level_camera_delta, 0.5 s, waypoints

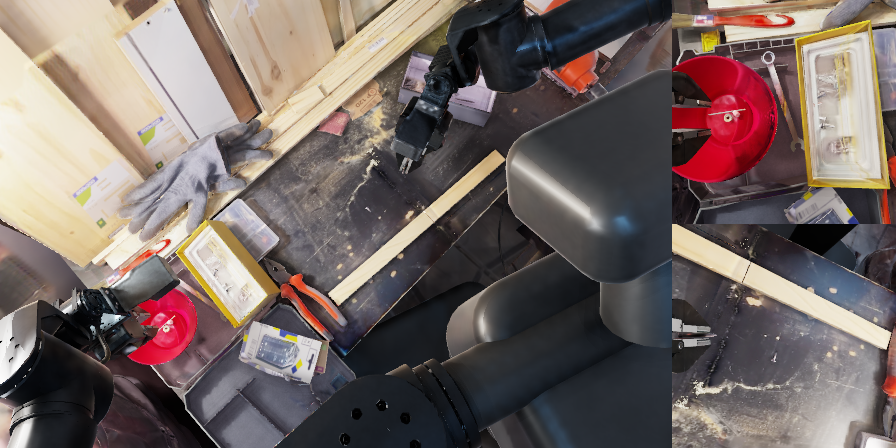R 131 884 366, -18 93 -33, -88 0 47, 5. L -306 837 68, 11 99 8, 59 0 -81, 19. Camera 956, 0 96 27, 100 0 0

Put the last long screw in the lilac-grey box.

R521491534504529497495 L537496524500481502507
